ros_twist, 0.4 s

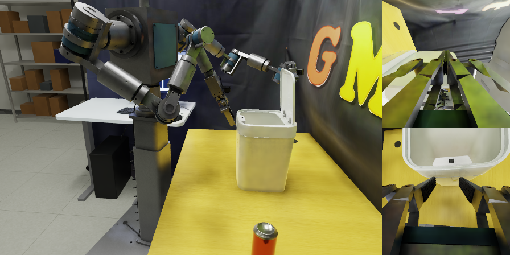R 376 11 273, 42 20 -89, 26 -96 -10, 55. L 602 120 445, 14 -99 -1, -11 -3 99, 0. Base. Camera 590 -1023 620, -34 88 -34, 93 36 0

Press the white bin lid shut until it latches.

right_twist: {linear: {x: 0.000, y: 0.000, z: 0.000}, angular: {x: 0.00, y: 0.00, z: 0.00}}
right_gripper: {position: 0.056}
left_twist: {linear: {x: -0.050, y: -0.035, z: -0.044}, angular: {x: 0.21, y: -0.48, z: -0.13}}
left_gripper: {position: 0.000}
cmd_vel: {linear: {x: 0.000, y: 0.000}, angular: {z: 0.000}}
